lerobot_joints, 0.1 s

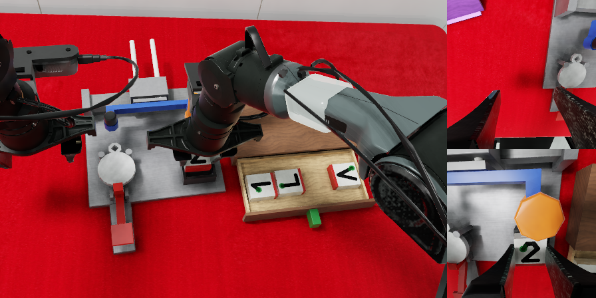R joints 34 118 -79 1 51 26, 337 -77 48, 8 8 -99, 8 -99 -7, 40. L joints -25 102 -70 -4 58 -28, 319 144 102, 7 0 -100, 8 -100 0, 74. Camera 4 4 690, 46 -17 -87, -11 -99 13
{"right_j1.pos": 34.1, "right_j2.pos": 117.7, "right_j3.pos": -79.0, "right_j4.pos": 1.3, "right_j5.pos": 50.7, "right_j6.pos": 26.3, "right_grip.pos": 40, "left_j1.pos": -25.2, "left_j2.pos": 102.4, "left_j3.pos": -70.1, "left_j4.pos": -4.0, "left_j5.pos": 58.3, "left_j6.pos": -27.6, "left_grip.pos": 74}

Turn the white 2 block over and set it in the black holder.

{"right_j1.pos": 33.8, "right_j2.pos": 117.0, "right_j3.pos": -76.6, "right_j4.pos": 1.4, "right_j5.pos": 48.8, "right_j6.pos": 26.3, "right_grip.pos": 25, "left_j1.pos": -25.2, "left_j2.pos": 102.4, "left_j3.pos": -70.1, "left_j4.pos": -4.0, "left_j5.pos": 58.3, "left_j6.pos": -27.6, "left_grip.pos": 74}
